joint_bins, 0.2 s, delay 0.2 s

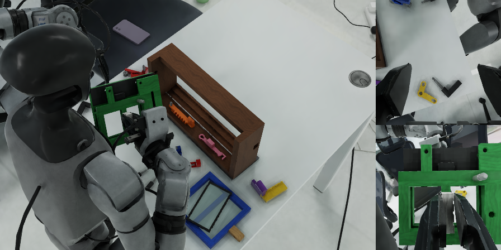R joints -3 -28 -6 -58 58 59 35, 152 7 219, 18 98 -11, 93 -21 -31, 13. L joints -44 104 -50 -13 -38 -16 -73, 175 183 148, -18 -55 -82, -95 32 -1, 79. Camera -168 -475 1054, 40 38 -84, 69 -72 0

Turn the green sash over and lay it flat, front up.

89 123 157 132 158 144 77 0 128 128 128 128 128 128 128 254
